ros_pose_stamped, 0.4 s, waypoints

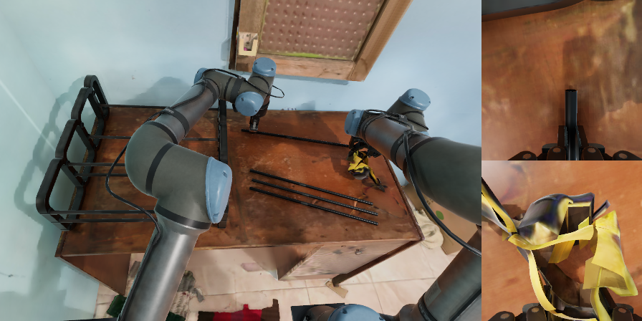R 568 -559 58, 4 11 -99, 30 95 12, 45. L 718 -171 23, 3 1 -100, 99 -17 3, 10. Camera 4 8 856, 56 -12 -82, -7 -99 10
right_pose: {position: {x: 0.5681, y: -0.5592, z: 0.0577}, orientation: {x: 0.153, y: 0.986, z: 0.059, w: 0.011}}
right_gripper: {position: 0.0451}
left_pose: {position: {x: 0.7185, y: -0.1711, z: 0.0229}, orientation: {x: 0.765, y: 0.644, z: 0.013, w: 0.007}}
left_gripper: {position: 0.0103}

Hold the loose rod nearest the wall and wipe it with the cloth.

right_pose: {position: {x: 0.5679, y: -0.5594, z: 0.0581}, orientation: {x: 0.153, y: 0.986, z: 0.059, w: 0.011}}
right_gripper: {position: 0.0067}
left_pose: {position: {x: 0.6901, y: -0.1925, z: 0.0222}, orientation: {x: 0.809, y: 0.588, z: -0.023, w: -0.019}}
left_gripper: {position: 0.0000}
